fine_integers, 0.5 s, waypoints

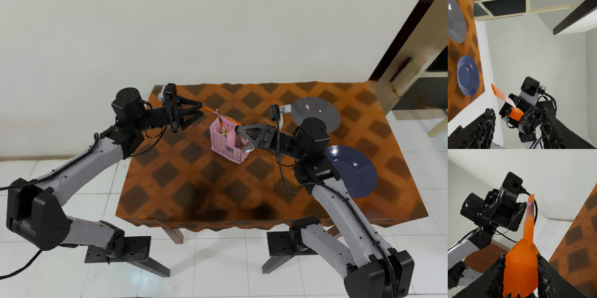R 242 -115 348, 45 89 -2, 50 -27 -82, 26. L 307 12 367, 24 -97 -1, -10 -4 99, 41. Camera -167 -47 870, 55 -2 -83, -3 -100 0
24200,-11455,34796,-16525,-1157,-8273,2605,30666,1159,36740,15853,1047,2705,4101

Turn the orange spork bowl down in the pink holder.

23822,-11666,36031,-16008,-1599,-8895,2456,32292,-1448,37098,15621,325,2689,4152
